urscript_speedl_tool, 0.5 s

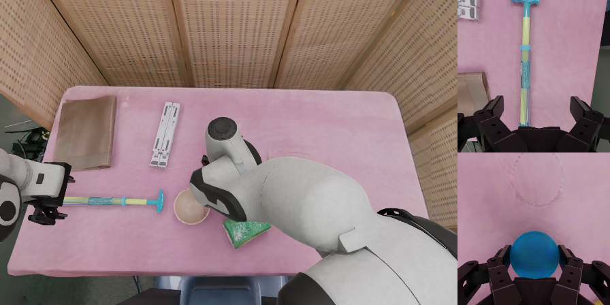R -9 838 265, 0 100 0, 97 0 -24, 60. L -420 659 132, 0 100 0, 1 0 -100, 85. Camera 879, 1 93 37, 100 -2 0

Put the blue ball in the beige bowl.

speedl(in_tool([0.000, 0.000, -0.045, 0.00, 0.01, 0.00]), a=5) # right
rq_move(218) # right
speedl(in_tool([0.000, 0.000, 0.000, 0.00, 0.00, 0.00]), a=5) # left
rq_move(0) # left
